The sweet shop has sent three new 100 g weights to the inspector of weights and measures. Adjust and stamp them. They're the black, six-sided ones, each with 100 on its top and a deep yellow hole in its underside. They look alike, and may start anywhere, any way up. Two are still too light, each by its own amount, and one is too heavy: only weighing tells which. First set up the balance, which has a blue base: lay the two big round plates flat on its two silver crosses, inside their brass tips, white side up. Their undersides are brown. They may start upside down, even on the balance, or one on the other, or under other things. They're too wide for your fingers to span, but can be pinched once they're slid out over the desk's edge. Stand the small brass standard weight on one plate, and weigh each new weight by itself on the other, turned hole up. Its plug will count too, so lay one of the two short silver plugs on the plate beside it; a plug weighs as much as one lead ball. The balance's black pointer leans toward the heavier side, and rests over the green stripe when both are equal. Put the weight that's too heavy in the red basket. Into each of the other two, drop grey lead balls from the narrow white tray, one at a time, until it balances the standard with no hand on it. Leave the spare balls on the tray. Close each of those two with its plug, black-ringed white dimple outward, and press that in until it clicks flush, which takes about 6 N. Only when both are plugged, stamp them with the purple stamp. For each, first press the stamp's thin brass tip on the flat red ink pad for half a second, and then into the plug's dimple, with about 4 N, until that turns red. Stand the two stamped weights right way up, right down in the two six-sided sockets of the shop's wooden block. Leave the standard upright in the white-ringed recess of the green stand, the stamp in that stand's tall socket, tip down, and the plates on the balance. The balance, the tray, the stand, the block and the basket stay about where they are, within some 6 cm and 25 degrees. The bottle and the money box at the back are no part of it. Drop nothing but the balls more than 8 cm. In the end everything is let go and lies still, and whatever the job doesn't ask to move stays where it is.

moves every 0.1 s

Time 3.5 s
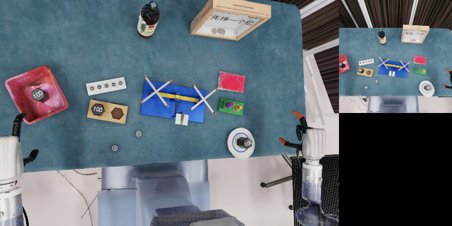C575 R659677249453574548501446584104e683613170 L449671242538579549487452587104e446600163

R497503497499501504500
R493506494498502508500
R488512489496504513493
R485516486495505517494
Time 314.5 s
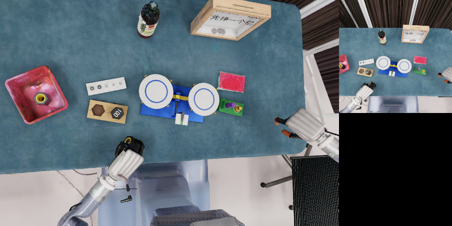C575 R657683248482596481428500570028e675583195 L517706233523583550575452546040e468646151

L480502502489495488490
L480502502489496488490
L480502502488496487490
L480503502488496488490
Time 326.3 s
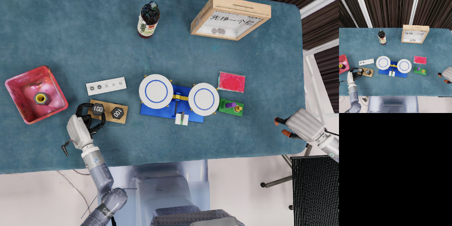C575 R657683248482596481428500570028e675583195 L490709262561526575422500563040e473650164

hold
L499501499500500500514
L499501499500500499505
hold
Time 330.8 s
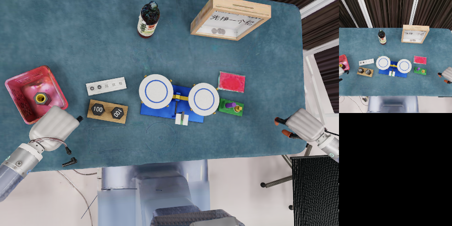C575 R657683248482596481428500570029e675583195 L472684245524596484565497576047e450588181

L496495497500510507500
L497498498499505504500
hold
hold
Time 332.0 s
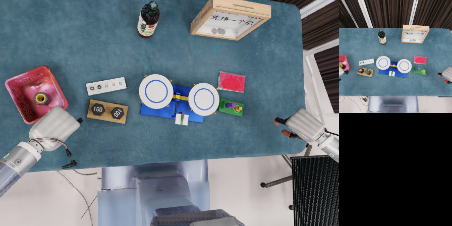C575 R657683248482596481428500570029e675583195 L471683245518597482570501572047e451586183

hold
hold
hold
hold
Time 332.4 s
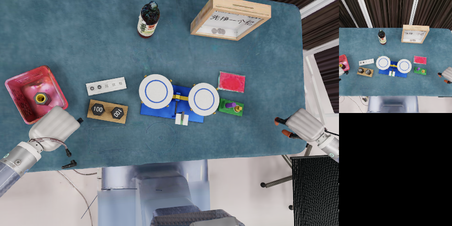C575 R657683248482596481428500570029e675583195 L471683245518597482570501572047e451586183

done
